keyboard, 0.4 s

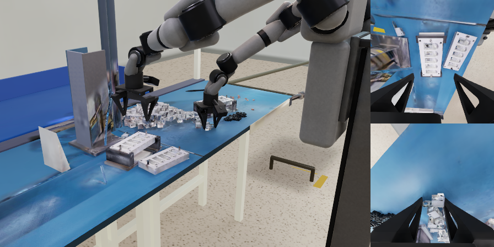R 98 522 1313, 0 100 0, -94 0 -34, 43. L -153 391 1073, 0 100 0, 86 0 -50, 89. Camera 537, 0 36 93, 100 -1 0

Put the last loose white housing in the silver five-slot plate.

R> d2 r12 i1 j1 x11 L> x1
